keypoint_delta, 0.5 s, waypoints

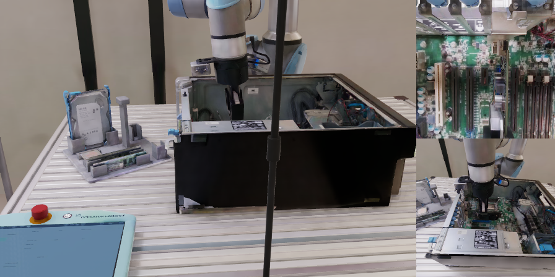R 64 358 910, 10 99 -1, -7 2 100, 15. Camera 463, 0 39 92, 100 1 0

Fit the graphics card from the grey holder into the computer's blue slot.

R492503501498500514500499485
